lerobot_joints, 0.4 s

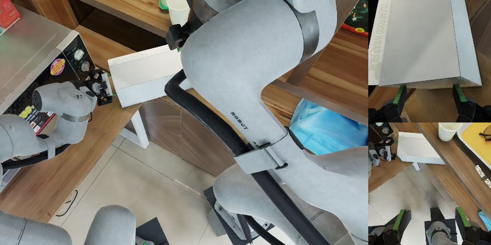R joints 1 -58 5 -124 0 91 10, 282 -175 603, 43 -3 -90, -4 -100 2, 74. L joints 50 53 -63 -124 -19 173 141, 631 13 100, 31 -70 -64, -82 14 -55, 72. Camera -64 38 1037, 38 -20 -90, -47 -88 0
{"right_j1.pos": 1.5, "right_j2.pos": -57.9, "right_j3.pos": 5.4, "right_j4.pos": -123.8, "right_j5.pos": 0.3, "right_j6.pos": 91.0, "right_j7.pos": 9.9, "right_grip.pos": 87, "left_j1.pos": 49.8, "left_j2.pos": 53.5, "left_j3.pos": -63.0, "left_j4.pos": -124.2, "left_j5.pos": -19.1, "left_j6.pos": 173.2, "left_j7.pos": 141.0, "left_grip.pos": 85}

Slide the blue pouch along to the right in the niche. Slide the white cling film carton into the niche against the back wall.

{"right_j1.pos": 1.5, "right_j2.pos": -57.9, "right_j3.pos": 5.4, "right_j4.pos": -123.8, "right_j5.pos": 0.3, "right_j6.pos": 91.0, "right_j7.pos": 9.9, "right_grip.pos": 88, "left_j1.pos": 45.1, "left_j2.pos": 54.3, "left_j3.pos": -62.7, "left_j4.pos": -123.6, "left_j5.pos": -19.8, "left_j6.pos": 173.2, "left_j7.pos": 138.8, "left_grip.pos": 85}
